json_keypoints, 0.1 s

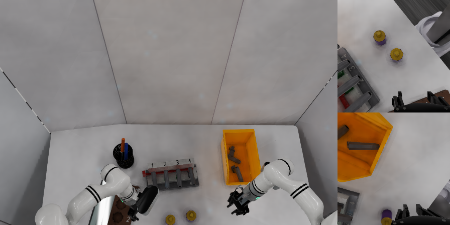R 305 -194 126, -16 30 -94, -89 -45 0, 24. L 314 157 101, -11 -18 -98, -84 54 0, 55. Camera 56 58 1359, 48 -2 -88, -3 -100 0
{"right": {"points": [323.9, -231.0, 239.0, 324.5, -184.4, 126.2, 285.1, -204.5, 126.4]}, "left": {"points": [327.8, 178.2, 218.6, 283.0, 177.3, 101.2, 345.8, 137.0, 101.2]}}

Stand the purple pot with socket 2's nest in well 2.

{"right": {"points": [323.8, -231.0, 239.1, 325.2, -184.4, 126.2, 284.6, -204.9, 126.4]}, "left": {"points": [320.8, 138.0, 213.7, 276.8, 141.8, 95.9, 336.9, 96.2, 96.2]}}
